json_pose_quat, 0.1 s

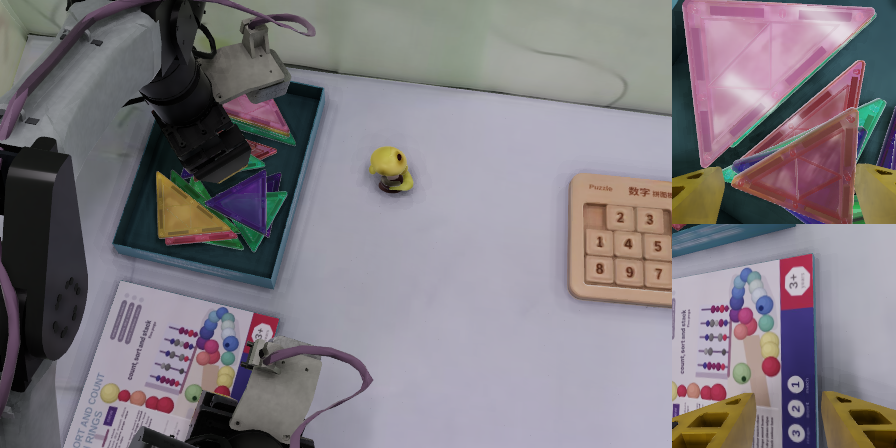R 154 92 59, 53 22 -82, -11 -94 -33, 33. L 435 173 34, 9 -13 -99, -80 -60 1, 67. Camera 56 -2 817, 35 4 -94, 11 -99 0
{"right": {"position": [0.154, 0.092, 0.059], "rotation": [0.145, -0.949, 0.098, -0.263], "gripper": 0.033}, "left": {"position": [0.435, 0.173, 0.034], "rotation": [0.037, 0.892, -0.445, 0.067], "gripper": 0.067}}

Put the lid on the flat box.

{"right": {"position": [0.154, 0.093, 0.059], "gripper": 0.034}, "left": {"position": [0.432, 0.174, 0.048], "rotation": [0.039, 0.894, -0.441, 0.062], "gripper": 0.066}}
